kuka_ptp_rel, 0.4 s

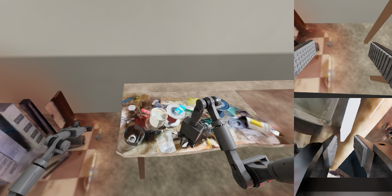R joints -71 103 94 -104 7 118 64, 437 -227 32, -1 1 -100, -74 -67 0, 29. L joints 75 104 -94 -79 9 43 -18, 600 433 -20, 73 -1 -68, -1 -100 0, 81. Torso joints 180. Base. Camera 56 -1 723, 75 -1 -66, 0 -100 0

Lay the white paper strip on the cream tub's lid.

R: PTP_REL {A1 0.04, A2 -1.58, A3 -1.26, A4 0.95, A5 1.58, A6 -1.19, A7 1.30}
R: GRIP(30.7)
